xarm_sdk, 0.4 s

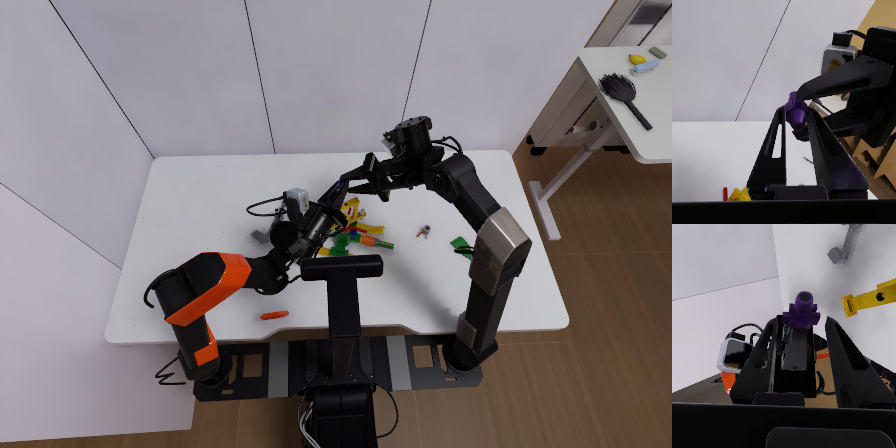R 312 -31 284, 22 83 -51, -15 -49 -86, 38. L 311 -19 279, 81 -56 19, -57 -67 48, 17. Camera -144 24 921, 49 -3 -87, -5 -100 1
right.set_servo_cartesian([312.3, -31.0, 283.5, -120.8, 1.2, -15.3])
right.set_gripper_position(347)
left.set_servo_cartesian([311.2, -18.8, 279.3, 68.1, -58.9, 74.5])
left.set_gripper_position(156)

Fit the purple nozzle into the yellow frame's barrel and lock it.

right.set_servo_cartesian([308.6, -51.8, 299.3, -120.2, 0.4, -16.1])
right.set_gripper_position(350)
left.set_gripper_position(0)
